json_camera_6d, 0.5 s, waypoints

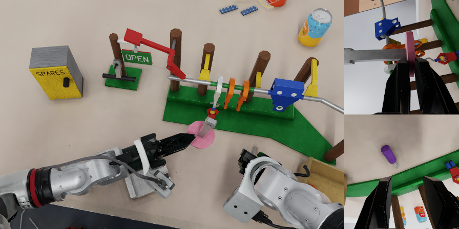R 159 99 598, 5 -3 100, -85 -52 2, 34. L 34 47 577, 93 -31 21, -11 31 94, 7. Camera 662, 0 -46 -89
{"right": {"position": [0.159, 0.099, 0.598], "rotation": [-0.520, 0.853, 0.048, -0.853, -0.522, 0.024], "gripper": 0.034}, "left": {"position": [0.034, 0.047, 0.577], "rotation": [0.354, 0.901, -0.252, -0.114, 0.309, 0.944], "gripper": 0.007}}

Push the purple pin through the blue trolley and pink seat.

{"right": {"position": [0.177, 0.124, 0.629], "rotation": [-0.161, 0.968, 0.195, -0.979, -0.181, 0.092], "gripper": 0.036}, "left": {"position": [0.034, 0.047, 0.577], "rotation": [0.354, 0.901, -0.252, -0.116, 0.310, 0.944], "gripper": 0.000}}
